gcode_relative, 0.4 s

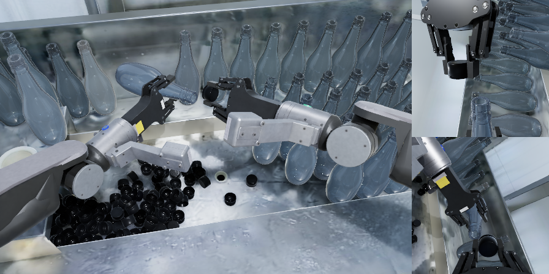R 555 -63 322, 72 67 -19, 47 -27 84, 28. L 634 10 274, 74 -67 -4, -15 -11 -98, 36. Camera 107 26 746, 63 -11 -77, -16 -99 0

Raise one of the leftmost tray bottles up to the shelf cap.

T1 G91 G1 X5.0 Y5.4 Z-4.4 A1.2 B-1.0 C-1.0 S16.7
T2 G91 G1 X-0.1 Y-0.1 Z0.1 A0.0 B0.0 C0.0 S0.0
